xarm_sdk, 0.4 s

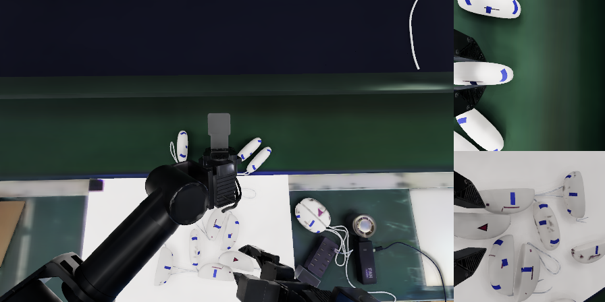R 7 -31 49, 13 48 -87, 96 -27 0, 54. L 313 21 39, 42 0 -91, 0 -100 0, 31. Camera 165 19 752, 20 -3 -98, -2 -100 2
right.set_servo_cartesian([6.9, -31.1, 48.6, -179.9, -30.0, 74.2])
right.set_gripper_position(444)
left.set_servo_cartesian([312.8, 20.5, 38.7, -179.9, -25.1, 0.2])
left.set_gripper_position(255)

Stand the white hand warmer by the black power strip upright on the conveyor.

right.set_servo_cartesian([8.1, -31.9, 24.5, -180.0, -29.9, 74.2])
right.set_gripper_position(421)
left.set_servo_cartesian([329.9, 19.0, 14.2, -179.9, -25.3, 0.2])
left.set_gripper_position(187)
